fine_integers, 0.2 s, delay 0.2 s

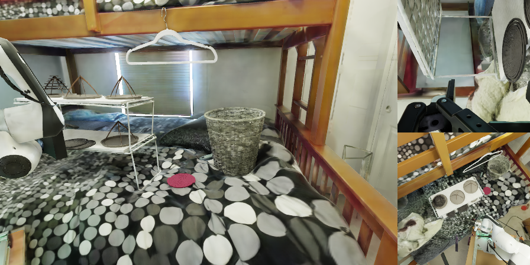R 489 -188 349, 99 -13 -3, -2 4 -100, 80. Camera -498 -238 587, 77 -56 -31, -60 -80 -2
48897,-18767,34867,-11381,13363,-12654,8028

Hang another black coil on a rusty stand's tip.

52437,-18346,28898,-11398,13388,-12612,5921
